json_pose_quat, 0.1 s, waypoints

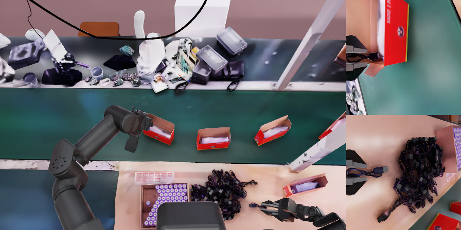R 210 -357 22, 21 71 -67, 97 -26 3, 17. L 571 173 126, 47 -9 -88, 32 94 8, 17. Camera 18 25 1304, 44 2 -90, 2 -100 -1
{"right": {"position": [0.210, -0.357, 0.022], "rotation": [0.238, -0.721, -0.562, -0.329], "gripper": 0.017}, "left": {"position": [0.571, 0.173, 0.126], "rotation": [0.245, 0.168, 0.955, -0.003], "gripper": 0.017}}

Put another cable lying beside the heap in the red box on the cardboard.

{"right": {"gripper": 0.002}, "left": {"position": [0.568, 0.170, 0.100], "rotation": [0.247, 0.175, 0.953, 0.027], "gripper": 0.002}}
